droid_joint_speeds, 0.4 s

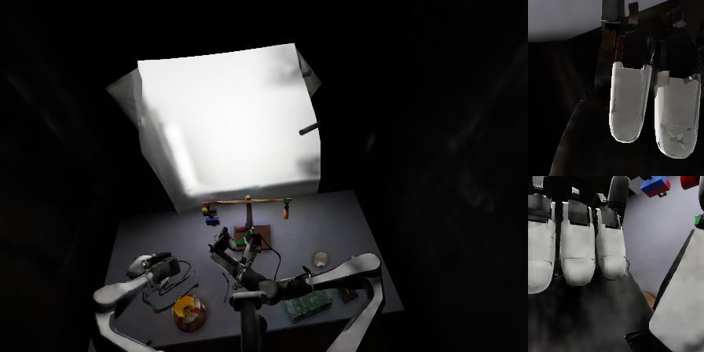R joints -13 -77 29 -100 -46 -70, 422 40 324, 85 -21 -48, -24 -97 0, 66, tips 41 113 69, 43 20 77, 27 72 3, 40 72 -13, 54 69 -27. L joints 41 -65 77 -128 -76 126, 420 423 27, 26 -3 -96, 13 99 0, 66, tips 28 -110 70, 24 -18 73, 28 -67 7, 43 -64 -4, 59 -60 -15. Camera -71 -33 1175, 65 -4 -76, -9 -100 -3

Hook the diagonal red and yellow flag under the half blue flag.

[0.00, 0.00, 0.00, 0.00, 0.00, 0.00, 0.25, 0.000, 0.000, 0.000, 0.000, 0.000, 0.000, 0.000, 0.000, 0.000, 0.000, 0.000, 0.000, 0.000, 0.000, 0.000, 0.06, -0.06, 0.04, 0.01, 0.01, -0.08, 0.64, 0.001, 0.017, -0.001, 0.004, -0.015, -0.002, 0.000, 0.000, 0.000, 0.000, 0.000, 0.000, 0.000, 0.000, 0.000]
